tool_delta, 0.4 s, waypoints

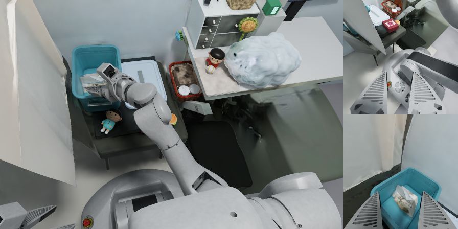R -172 777 535, -57 59 58, 60 -19 78, 106. L -194 718 46, 46 81 37, 80 -19 -57, 66. Camera 982, 12 88 46, 99 -14 0

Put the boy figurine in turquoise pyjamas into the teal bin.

R480491483497500511500 L501503506499501498499
